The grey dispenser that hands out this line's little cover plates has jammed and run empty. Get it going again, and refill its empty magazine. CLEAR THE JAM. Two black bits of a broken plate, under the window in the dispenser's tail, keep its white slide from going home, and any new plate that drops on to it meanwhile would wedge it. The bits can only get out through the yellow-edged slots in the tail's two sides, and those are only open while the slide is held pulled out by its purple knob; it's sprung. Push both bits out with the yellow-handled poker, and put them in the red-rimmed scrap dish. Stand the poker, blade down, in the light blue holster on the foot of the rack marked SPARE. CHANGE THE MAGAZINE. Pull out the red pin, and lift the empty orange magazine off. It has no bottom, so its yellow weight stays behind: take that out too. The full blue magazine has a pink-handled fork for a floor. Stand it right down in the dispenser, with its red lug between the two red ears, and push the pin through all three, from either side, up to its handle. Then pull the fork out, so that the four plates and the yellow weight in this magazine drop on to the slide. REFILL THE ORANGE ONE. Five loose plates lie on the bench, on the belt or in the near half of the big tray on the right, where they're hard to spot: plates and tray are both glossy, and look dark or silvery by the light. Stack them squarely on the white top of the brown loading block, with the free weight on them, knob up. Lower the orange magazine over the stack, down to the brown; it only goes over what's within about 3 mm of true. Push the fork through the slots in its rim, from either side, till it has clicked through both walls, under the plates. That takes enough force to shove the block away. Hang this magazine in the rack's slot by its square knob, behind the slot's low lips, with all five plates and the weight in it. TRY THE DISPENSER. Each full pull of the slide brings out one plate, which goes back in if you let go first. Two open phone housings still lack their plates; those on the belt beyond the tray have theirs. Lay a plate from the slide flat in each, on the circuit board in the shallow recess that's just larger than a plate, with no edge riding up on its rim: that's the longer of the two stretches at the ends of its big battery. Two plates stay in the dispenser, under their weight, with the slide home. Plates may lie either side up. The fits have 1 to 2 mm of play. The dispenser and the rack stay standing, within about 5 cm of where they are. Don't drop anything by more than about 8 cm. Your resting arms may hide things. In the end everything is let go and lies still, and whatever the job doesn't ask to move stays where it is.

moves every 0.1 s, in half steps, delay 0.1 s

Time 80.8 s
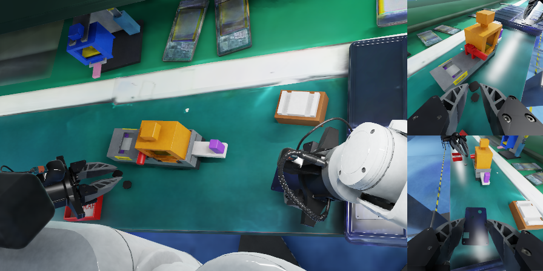C555 R448687315434571525534499594044e538598254 L355693334565567537549500413021e297588261

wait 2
R505504508500498498490e501500510
R517514533498498496490e499500534
R532524567497496494490e496502565
R535524601499494494490e490506587
R525516624500494498490e483510602
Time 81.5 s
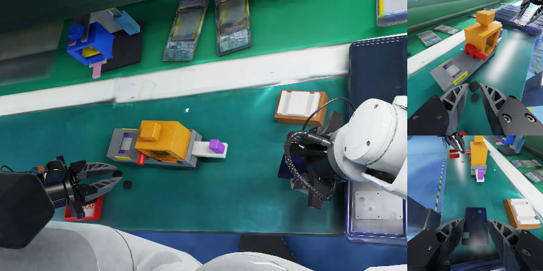C555 R453690327435573522532500595044e537598264 L355692334565567537549500413021e297588261

R508502634502496502490e473512605
R493490631504496504490e468512595
R485484608504496504490e470510575
R486486567e480508546
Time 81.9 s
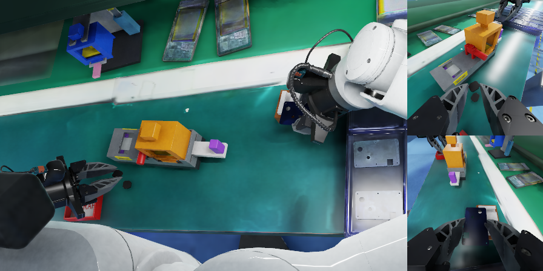C555 R452688352432571521529499596044e533600280 L355692334565567537549500413021e297588261

R494496527e492504519
R500502504
R502504500
hold
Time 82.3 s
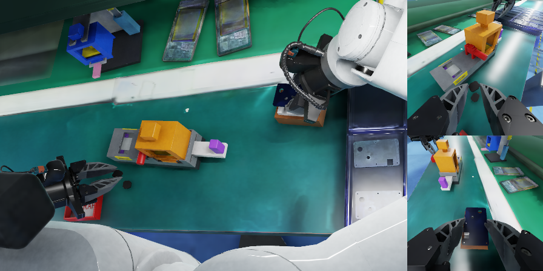C555 R451687356432570521528499596044e531600285 L355692334565567537549500413021e297588261

hold
R502502498
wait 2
L471506492e501498494
L403516470498498498490e505490484
L342526444e506486475
L356524438499498506490e506486477
L427514464499498506490e503492490
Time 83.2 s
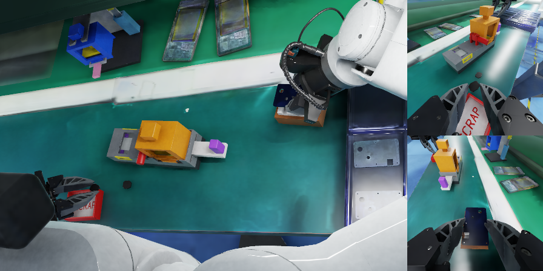C555 R451688355432570521528499596044e531601285 L337694328566565537549500413021e298586258

L481506488
L498504496
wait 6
R500510500500500504490 L500512500
R498522500 L500524500
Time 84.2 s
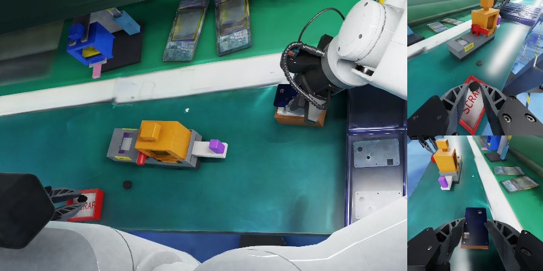C555 R451688356432570521528499596044e530601285 L331696325565567537549500413021e298586258

R498528500496498504490 L500530500
R498526500 L500528500
R500520502 L500518500
R498514500 L500510500
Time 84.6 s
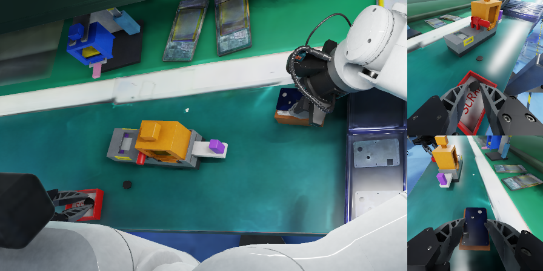C555 R451692355430569519528501596044e529603287 L331701324565567537549500413021e297588261

R498506502
hold
R500500502502500500514 L500498502500500500514
R500500502502500500510 L500498502500500500510
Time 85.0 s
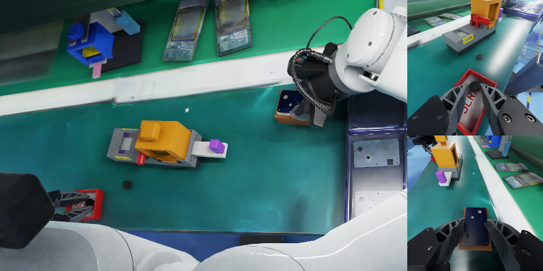C555 R451694355430569519528501596044e529604287 L331702324565567537549500413022e297589262

R498500500500500500508 L500498502500500500508
hold
hold
hold
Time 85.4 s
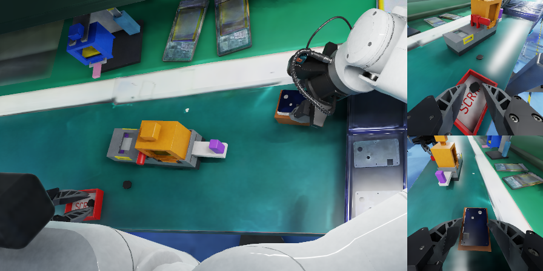C555 R451694356430569520528501596054e529603287 L331702325565567536549500413031e297588261

R500490500 L500488500
R500482500 L500476500
R502476502 L500470502
R500474504 L502470500
R500472504 L500470500
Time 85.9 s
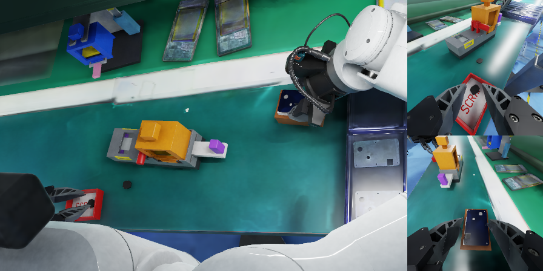C555 R451691355430569519528501596054e530602286 L331697325565567537549500413031e298586258

R500470502 L500470500
R500470502 L500472500
R500470504 L502472498
R500468504502500502507 L500474498
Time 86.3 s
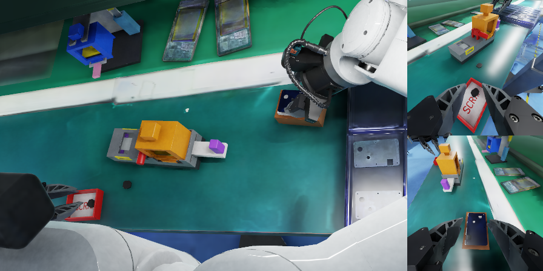C555 R451686355430569519528502596054e531600285 L331691325565567537549500413031e299584254

R500466504502500502507 L500476500
R500470502500500500505 L500480500
R500480504 L500490498
R500490504
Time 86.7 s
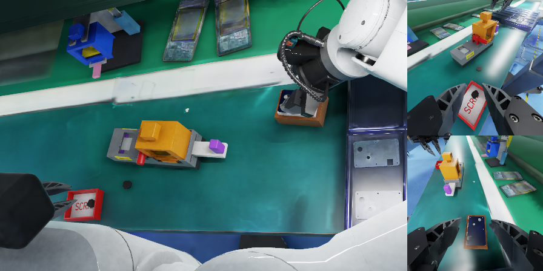C555 R451681355430569519528502596060e532599283 L331687325565567537549500413031e300582251

R500496502
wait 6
R511504491e505500490
R537514467504498500500e517500460
R570526432506494497500e528502425
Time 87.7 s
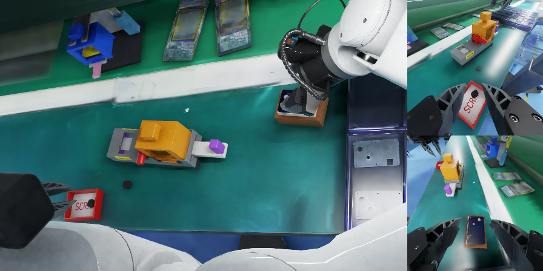C555 R453680354430568520527500596060e533598280 L331687325565567537549500413031e300582251

R591536394504492496500e531502393
R595540367502492496500e525500371
R585538348502490498500e514496360
R568532341500490498500e502492361
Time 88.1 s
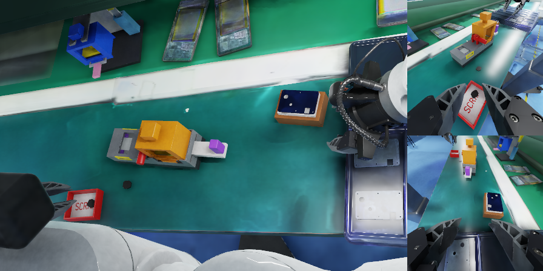C555 R470687333430570517520495598060e537598260 L331687325565567537549500413031e300582251

R549524353500490498500e491488374
R532516381500492498500e485488403
R514508427e487494439
R504500472e494500474
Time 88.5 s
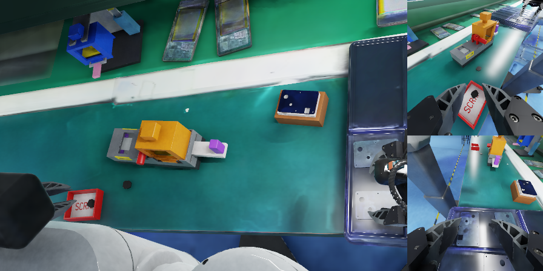C555 R479691306431571513513494599060e536596238 L331687325565567537549500413031e300582251

R499500492
hold
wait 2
L513508507e497504506
L546528518e490518521
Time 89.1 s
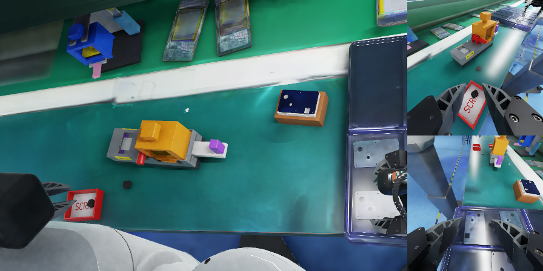C555 R480691304431571513513494599060e535596235 L331687325565567537550500413031e300582252

L583548529e483534540
L603552531e482542550
L596544524e486538549
L567528512e491526535
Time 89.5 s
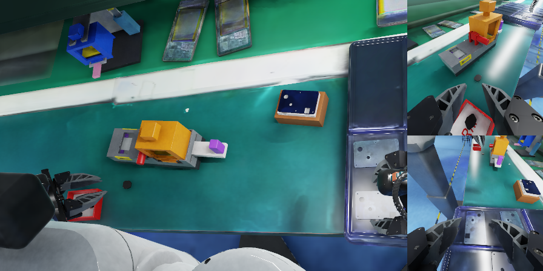C555 R480691304431571513513494599060e535596235 L346696330564567537550500413031e298587258

L530512503e497512514
L508504501
hold
hold
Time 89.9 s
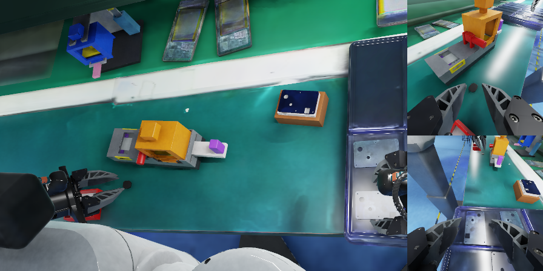C555 R480691304431571513513494599060e536596235 L352698331565567537549500413031e297590263

hold
R500512500500498500500 L500512504
R500522502 L501524506
R502530500 L499530506
R502522498 L498522502
R502518496 L498514500
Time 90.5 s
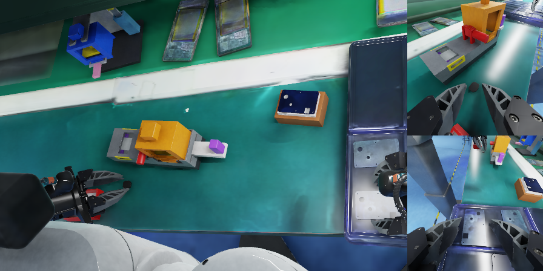C555 R479695305430571513512494599060e536597238 L353703332565567536549500413031e296592266

R502516498 L498512502
R502512498 L498508502
R502506498
R502502498500498500460 L496502500500500502469
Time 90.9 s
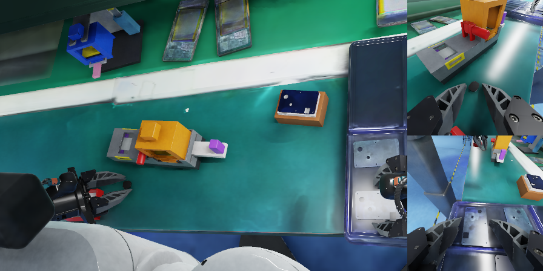C555 R479697304430571513512494599060e537597240 L353704332565567536549500413031e296593268

R502502498500498500460 L496502500500500502469
R502502498500500500460 L496502500500500502480
R502502500500500500460 L496502500500500502480
R502502500498500500460 L496502500500500502480
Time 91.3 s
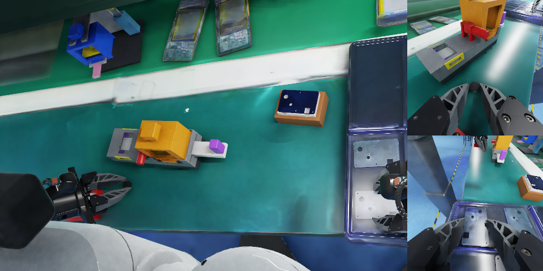C555 R479697304430570512511494599044e537597240 L353704332565567536549500413020e296593268

R502502498498500500460 L496502500
R502490500 L496490500
R502478500 L496478500
R498468504 L500468502
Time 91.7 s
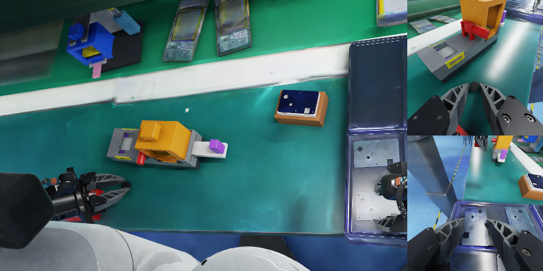C555 R480697304430571511511495599044e537597239 L352703332564568536549500413020e296592267

R497464506 L502468502
R499464506 L500468500
R499464506 L498468500
R499464506 L496468498
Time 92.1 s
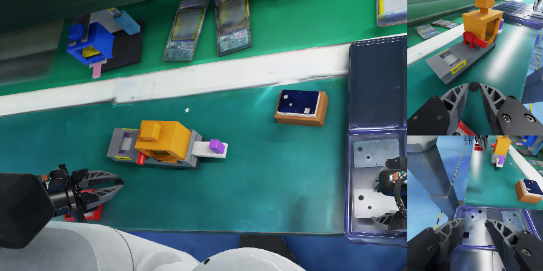C555 R480691303430571511511495599044e536596235 L352697332564567536549500413020e297590261

R497464506 L498468498
R497472506 L500480500
R496480504 L502490500
R498484504
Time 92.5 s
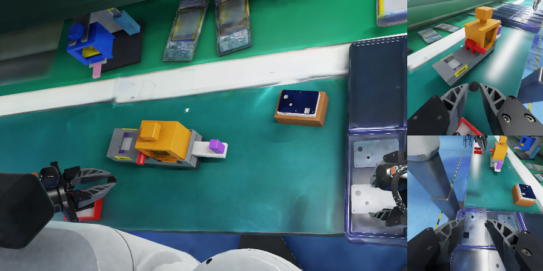C555 R480685304430571511511495599044e535596231 L351693332564567537549501413020e298588257

R498486504
R498486504
R498486502
R498484504
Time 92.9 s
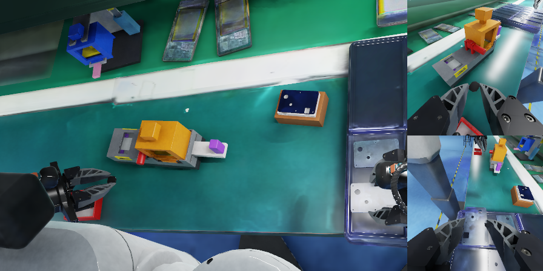C555 R480684304430571511511495599044e534595230 L351693332564567537549501413020e298588257

R496484504
R496484504
R496486502
R498486502
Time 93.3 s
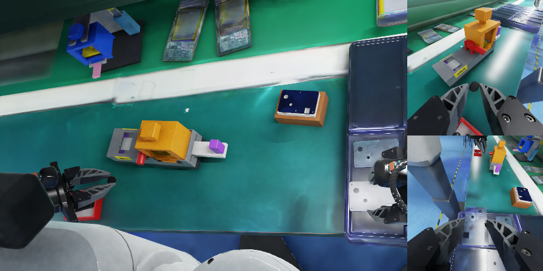C555 R480682304430571511511495599044e534595229 L351693332564567536549501413020e298588257

R498486502
R498490504
R496494504
R496496504
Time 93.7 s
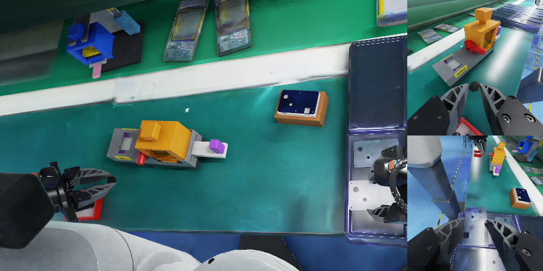C555 R480681304430571512511495599044e533595228 L352693332564567536549501413020e298588257

R496496502
R498494502
R498496502
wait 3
R501502508e503500508
R503506530500502496490e511500531
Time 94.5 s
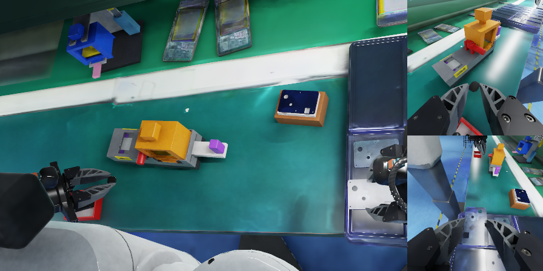C555 R480680304430570512511495599044e534595230 L352693332564567536549501413020e298588257

R503514562497506494490e520502563
R494522589495508494490e522508594
R480528610495508494490e518518617
R457530622498508496490e509530630
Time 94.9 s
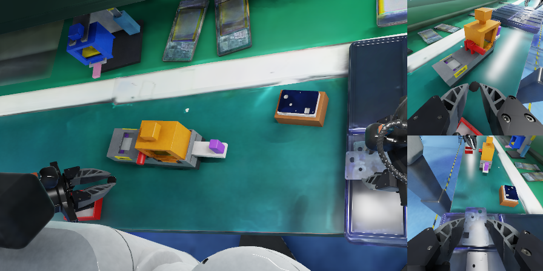C555 R479683319433573514516496599044e537597243 L352693332564567536549501413020e298588257

R433530626498508498490e496538633
R414526622498508502490e483546628
R401522609498510504490e472552615
R403520587497510506490e466550593
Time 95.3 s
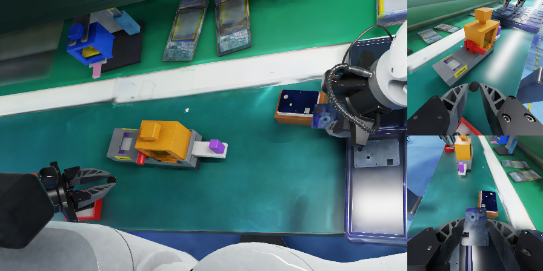C555 R463688347435573519525497597044e535605269 L352693332564567536549501413020e298588257

R417514562497506508490e468542569
R449512535496504504490e477528540
R479508514e491512515
R496504502
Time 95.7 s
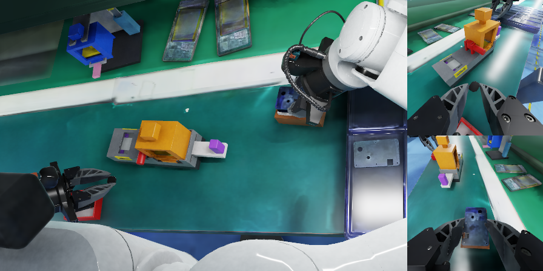C555 R451690355432571520527500596044e531611280 L352693332564567536549501413020e298588257

hold
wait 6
L447510489495500510490e503488494
L346522461483500530490e509464487
L311520456479496536490e509456487
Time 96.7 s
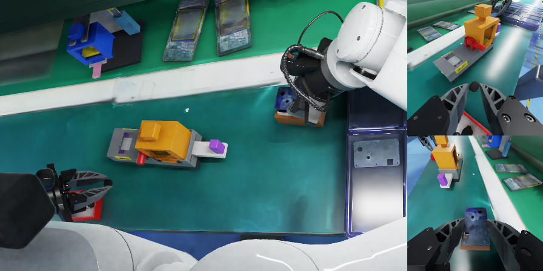C555 R451690355433571520528500596044e531611281 L339695328559574532548499412020e298586256

L388508478490496523490e505474493
L471502494499500506490
hold
hold
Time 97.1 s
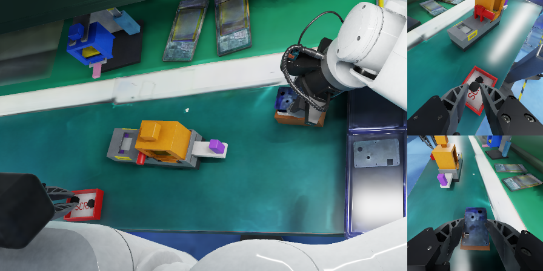C555 R451690355433571520528500596044e531611281 L326695325551581529549500413020e299582255

hold
R500504500 L500512500
R500510500 L500524500
R500514500500502502490 L500530500
R498514498 L500530500
R498510496 L500520500
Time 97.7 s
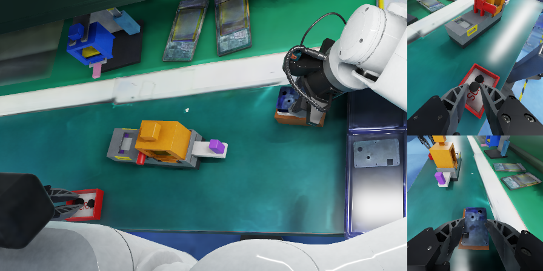C555 R452692356433571521529500596044e530612281 L326701325551581529549500413020e298583258

R496506498 L498508500
R496504498
R498502498
R498502498498498500514 L500500502500500502514
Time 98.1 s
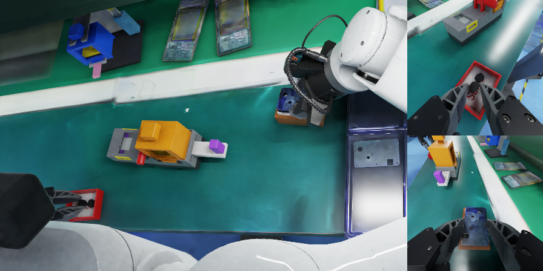C555 R451693356432571521530500596044e530612281 L325702324551581529549500413020e298584259

R498502498500498500509 L500500502500500502510
R498500498500498500508 L502500502500500500508
hold
hold
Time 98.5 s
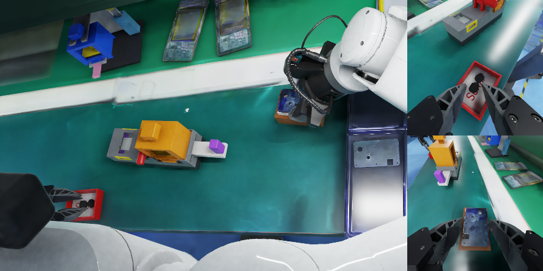C555 R451693355432571520529500596053e530613281 L326702325551581529549500413030e298584259

hold
R500490500 L500488502500500500506
R500482500 L500476502500500500506
R500476502 L500470502
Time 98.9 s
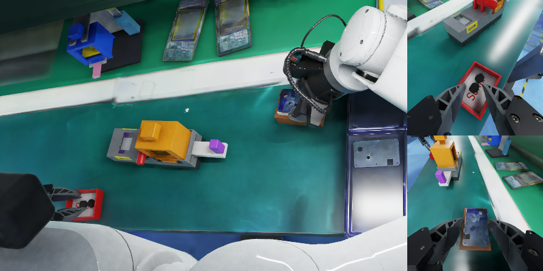C555 R451692355432571519528501596053e530612281 L325700325551581529549500413033e298584258

R500476502 L500470500
R500474502 L500470498500500500506
R500472502 L500470498500500500506
R500470502 L502470500
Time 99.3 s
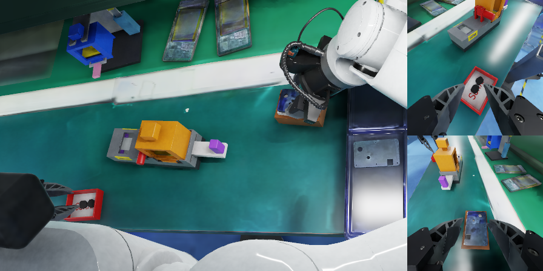C555 R451688355432571519528501596053e531610280 L325694325551581529549500413039e299581254

R500472502 L502470500
R500470502500502502508 L500474498500500500505
R500468502500502502508 L500476498500500500505
R500472500502500500505 L500480498
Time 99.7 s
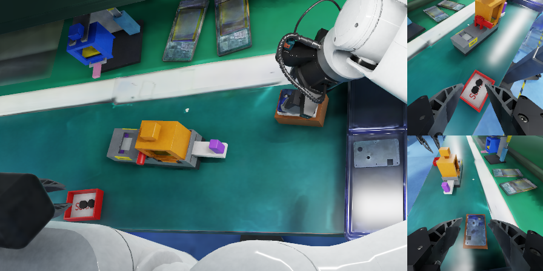C555 R451682355432571520529501596058e532609279 L325689325551581529549500413044e301579251

R500482502 L500490498
R500492502
hold
hold
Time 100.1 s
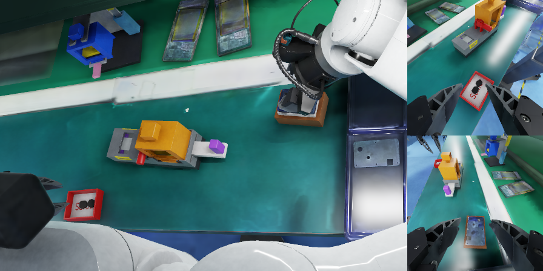C555 R451680355432570520529500596061e533608278 L325687325551581529549500413045e301578250

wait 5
R508504495e503500494
R530512479502496502500e510498475
R558524457504492502500e518494450
R587536434506490499500e520488430
R599542413504486500500e521484420
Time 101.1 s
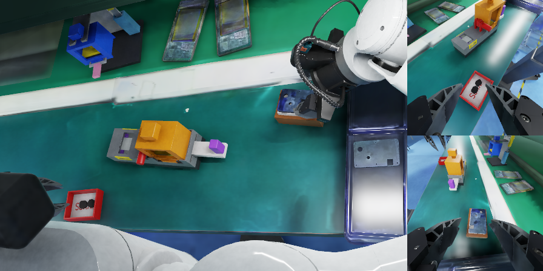C555 R459682350431569519524497597061e534607272 L325687325551581529549500413045e301578250

R599542397502484498500e517480418
R593538395499486494500e511476425
R574530407497488494500e507478437
R545518438498492498500e503486462
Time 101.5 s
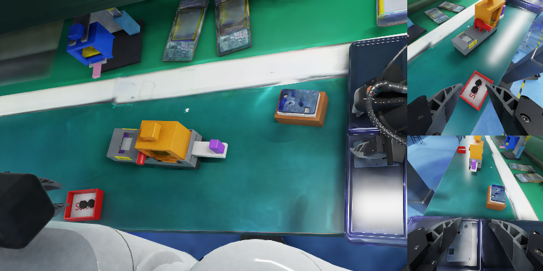C555 R478689331430571513512494599061e537603257 L325687325551581529549500413045e301578250

R518508474e501494484
R505504493
R500502496
hold
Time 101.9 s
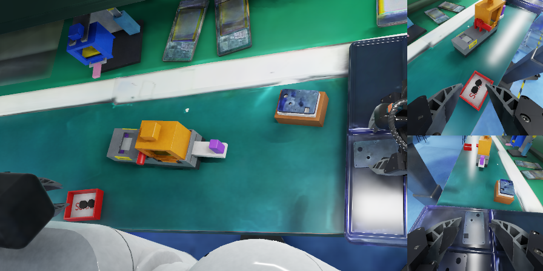C555 R482690326430571511510495599061e538602253 L325687325551581529549500413045e301578250

hold
R500514496500500500495
R500524496502498500495
R499532494
R500522496
R500516498
